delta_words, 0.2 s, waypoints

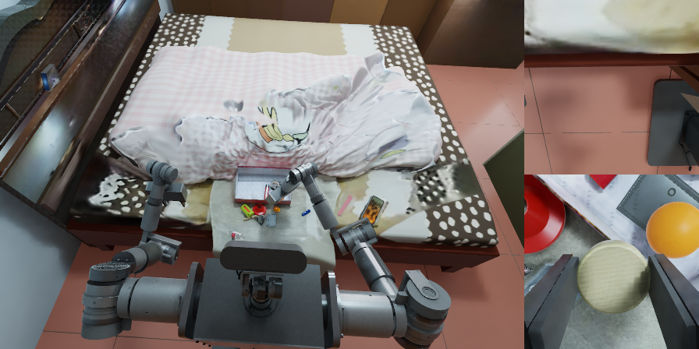R 95 1170 646, -16 96 21, 78 -1 63, 31. L -383 1140 596, 2 100 1, 100 -2 -6, 80. Camera 1263, 2 83 56, 100 -2 0

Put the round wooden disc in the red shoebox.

R left 15 up 16 away 15 tipaway 1 cw 5 tipleft 2 close 11
